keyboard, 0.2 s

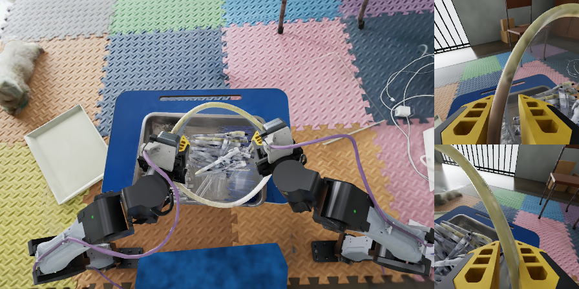R 73 605 254, -35 28 89, 91 -10 39, 13. L -126 597 242, 25 21 95, 96 9 -27, 24. Camera 871, -5 93 35, 100 5 0

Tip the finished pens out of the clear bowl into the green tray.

R> x13 L> a1 r1 x23
